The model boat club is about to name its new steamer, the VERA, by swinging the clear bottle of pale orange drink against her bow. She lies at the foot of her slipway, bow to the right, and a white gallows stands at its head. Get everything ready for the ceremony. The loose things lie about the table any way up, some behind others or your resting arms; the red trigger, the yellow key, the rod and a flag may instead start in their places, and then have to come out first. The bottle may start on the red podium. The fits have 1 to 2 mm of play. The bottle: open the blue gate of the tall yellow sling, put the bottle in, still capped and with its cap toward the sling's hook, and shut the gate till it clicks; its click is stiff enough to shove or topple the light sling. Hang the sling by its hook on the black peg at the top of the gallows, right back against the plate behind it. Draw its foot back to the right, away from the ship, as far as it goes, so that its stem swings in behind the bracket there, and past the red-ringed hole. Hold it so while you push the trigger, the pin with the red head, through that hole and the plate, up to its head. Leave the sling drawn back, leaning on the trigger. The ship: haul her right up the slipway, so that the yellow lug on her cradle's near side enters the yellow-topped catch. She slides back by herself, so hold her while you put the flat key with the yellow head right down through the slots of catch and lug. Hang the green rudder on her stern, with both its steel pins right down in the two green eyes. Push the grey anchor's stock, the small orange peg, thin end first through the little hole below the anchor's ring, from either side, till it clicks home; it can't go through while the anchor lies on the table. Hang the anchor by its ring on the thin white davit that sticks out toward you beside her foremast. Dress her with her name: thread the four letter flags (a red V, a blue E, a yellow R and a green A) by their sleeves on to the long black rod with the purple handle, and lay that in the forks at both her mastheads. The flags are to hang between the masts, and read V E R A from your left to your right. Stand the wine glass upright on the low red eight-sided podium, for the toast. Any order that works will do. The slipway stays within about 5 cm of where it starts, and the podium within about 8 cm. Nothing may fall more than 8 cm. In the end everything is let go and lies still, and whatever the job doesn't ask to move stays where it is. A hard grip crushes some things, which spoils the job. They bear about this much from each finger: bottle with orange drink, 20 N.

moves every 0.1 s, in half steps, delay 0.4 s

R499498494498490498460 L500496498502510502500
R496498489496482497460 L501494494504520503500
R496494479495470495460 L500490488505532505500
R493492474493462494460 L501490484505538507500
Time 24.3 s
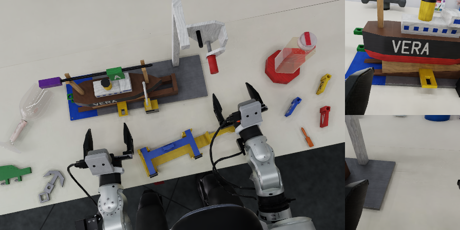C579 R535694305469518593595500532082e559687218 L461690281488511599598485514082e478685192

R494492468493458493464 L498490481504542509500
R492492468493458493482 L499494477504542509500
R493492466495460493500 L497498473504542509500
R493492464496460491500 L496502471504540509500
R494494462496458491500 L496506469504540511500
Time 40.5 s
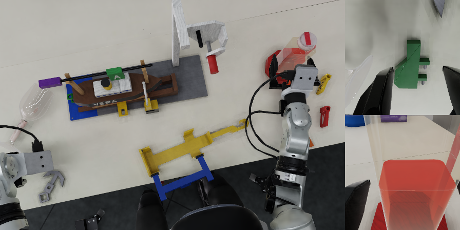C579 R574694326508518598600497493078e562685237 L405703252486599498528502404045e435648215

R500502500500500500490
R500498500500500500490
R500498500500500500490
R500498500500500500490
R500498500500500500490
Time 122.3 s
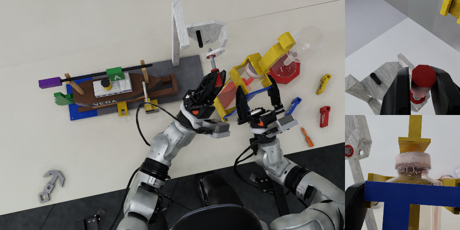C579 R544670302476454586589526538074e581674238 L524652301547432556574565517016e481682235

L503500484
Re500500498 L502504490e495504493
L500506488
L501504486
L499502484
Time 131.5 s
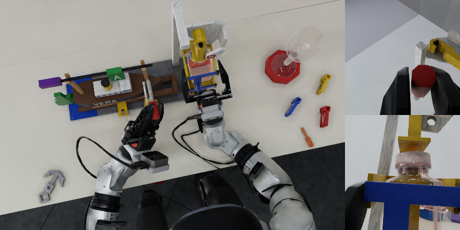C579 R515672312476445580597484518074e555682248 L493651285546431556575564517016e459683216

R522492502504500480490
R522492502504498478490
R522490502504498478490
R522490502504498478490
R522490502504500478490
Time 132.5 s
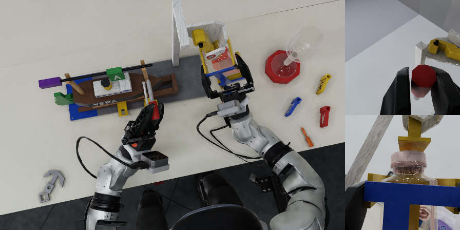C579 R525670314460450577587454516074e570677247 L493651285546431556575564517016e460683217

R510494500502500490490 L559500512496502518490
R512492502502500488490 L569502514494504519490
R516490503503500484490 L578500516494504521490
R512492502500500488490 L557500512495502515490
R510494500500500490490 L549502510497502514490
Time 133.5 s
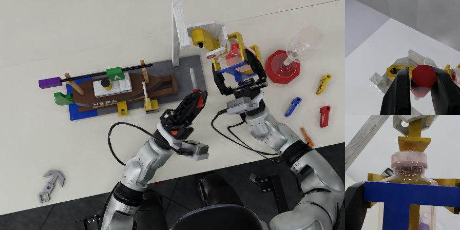C579 R529667315452456576578439514074e577672247 L516652291560448561558580511016e468685223

R508496500 L524500503
R508498502501500494490 L522500502499502506490
R508496502 L522500502499502506490
R508498502 L522500502499502506490
R506498501 L516498501
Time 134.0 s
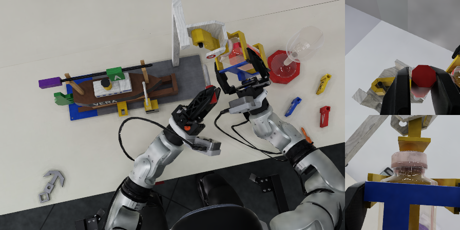C579 R530666315450457575576436514074e579671247 L522653293564453561553584509016e471685226

R506498501 L510498500
R506498501 L509496498
R506498501 L507496497
R504498499 L507496497
L505496497
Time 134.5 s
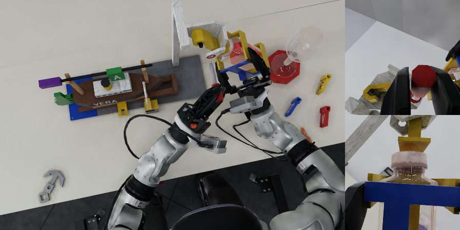C579 R531666315449458575575435514074e579670247 L525654294565456562551586507016e472685227

L504498499
hold
hold
hold
hold
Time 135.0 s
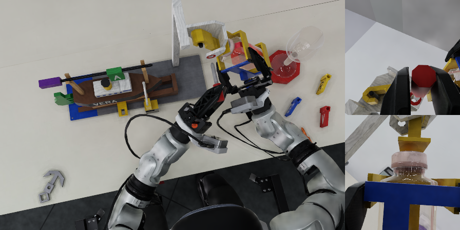C579 R531665315449458575574434514074e580670247 L525653294566456562550586507016e472685228

L498498502
L497498505502500498490
L496498509
L495500515
L494500511
L494500507
L495498505
L495498505
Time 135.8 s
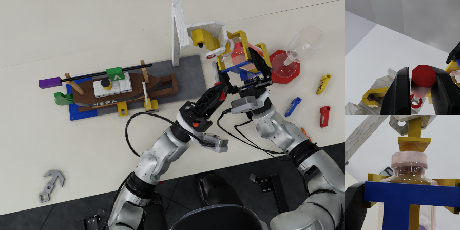C579 R531665315449458575574434514074e580670246 L526653295566456561550586508016e472684229

L494498507
L494498509
L494498509
L496498509
L496498511
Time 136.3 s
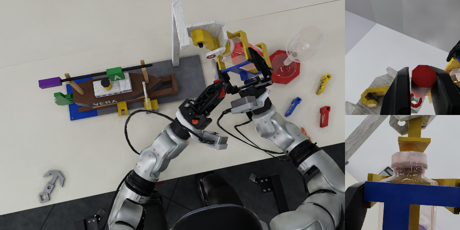C579 R531665315449458575574434514074e580670246 L526653296566456561550586508016e472684230

L495498513
L493498515
L494500517
L494500519
L494500519
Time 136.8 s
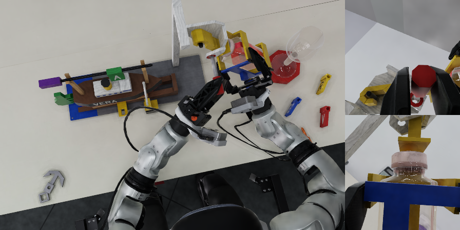C579 R531665315449458575574434514074e580670246 L525653298566455561550586508016e472683231

L494500517
L494500519
L494500519
L492500519
L492498517
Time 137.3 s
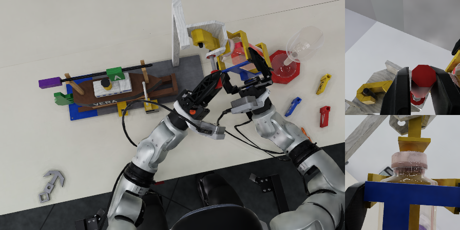C579 R531665315449458575574434514074e580670246 L524653301566455561550586509016e472681234

L494500519
L494500519
L494500519
L492500519
L492498519
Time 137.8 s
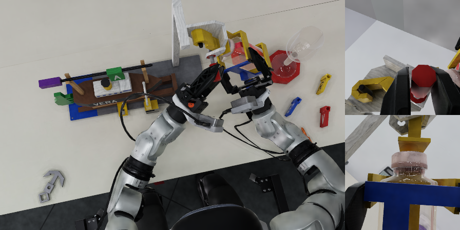C579 R531665315449458575574434514074e580670246 L524653305566455561551586508016e472680237

L493498513
L494500507
L495500505
L497498504
L497498504
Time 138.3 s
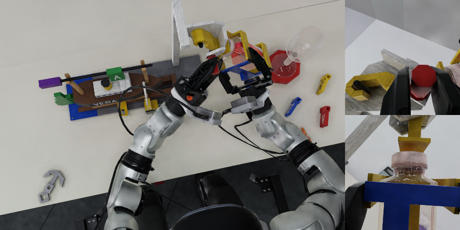C579 R531665315449458575574434514074e580670246 L523653308566455561550586508016e472678240

L497498504
L497498504
L497498504
L497498504
L497498504
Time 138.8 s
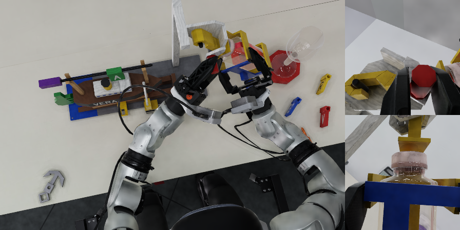C579 R531665315449458575574434514074e580670246 L523653309566455561551586508016e472677240

hold
R498504502499500504490
R494508501496500507490
R491510502496500511490
R487512501496500511490
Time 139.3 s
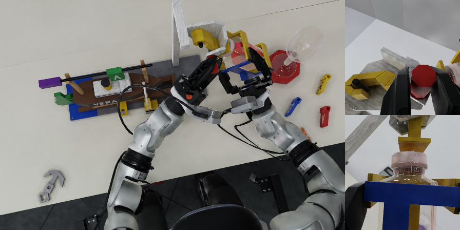C579 R531665315449458575574434514074e580670246 L523653309566455560551586508016e472677240

R492510500496500507490
R496506501
R498506502500500500514
R498506502500500500508
R498504502498500500506
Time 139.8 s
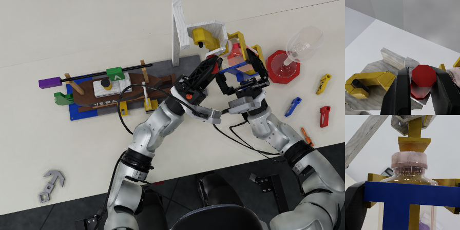C579 R530666315451456576578439515074e578672247 L523653309566455560551586508016e472677240

R498508502
R498508502
R500508500
R500508500 L498500500500500500514
R500506500 L498500502500500500514
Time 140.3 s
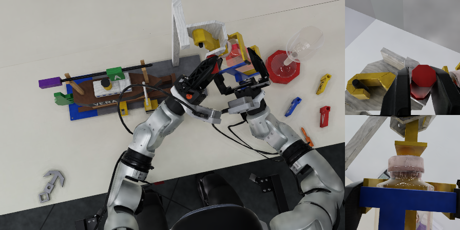C579 R530666315452455575579440514081e577672247 L523653309566455560551586508016e472677240

R500506500 L498500500500500500511
R502504500 L503502495
L503502495
L503502495
L503502496
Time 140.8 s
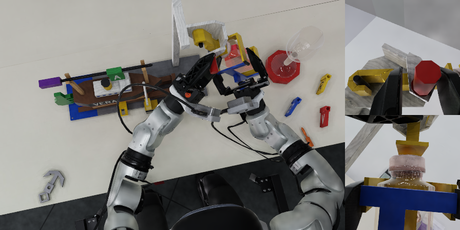C579 R529667315451456575578440515081e577672247 L522653310565455562551586508028e472677240

R495492493 L496508491
R493484486 L491512486
R484472476 L482516476
R481464472 L477516473
R478462467502498502460 L459514471496498497500
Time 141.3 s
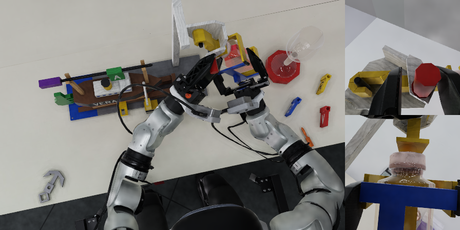C579 R529667315452457576578440515081e578672246 L522653309565455561551586508029e472678240

R480462467502498502460 L443510472491494492500
R488466471494490507468 L425506478487488485472
R490466471491480514468 L420502483485486483472
R492464472490474520468 L423502488483486484486
R493462472489472524490 L423506486483484484500
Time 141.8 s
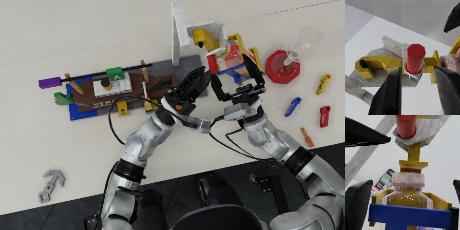C579 R527663310452459578578439516074e581671244 L516658304565457563551586506029e468680234

R494460470488472528490 L421510486483482482500
R494460470488474528490 L423510488483482482500
R498484481483478515482 L423512488483482482500
R498490481481478514500 L419514487483482482500
R500500500500500500500 L500500500500500500500
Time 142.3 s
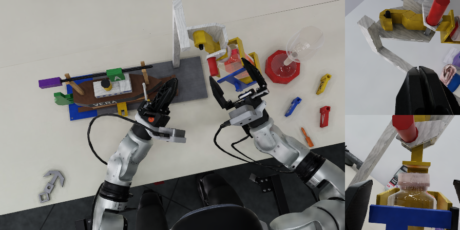C579 R527661306445465576578446532067e585668242 L500660300553460575560580501000e463683222

R500500500500500500500 L500500500500500500500
L502506500
L487514495494496499500
R499498496 L494502499
R499498496 L496504499
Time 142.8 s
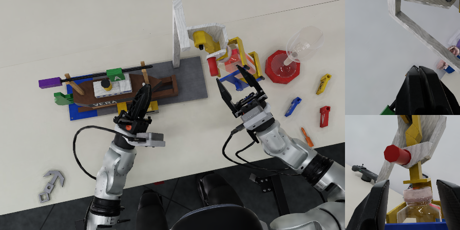C579 R527658303441466573579459545042e587665241 L489662298543462582567574500000e460684215

R498498498 L496504499
L496504499
L468510496493494494500
L440516492488488489500
L420518490485484483500
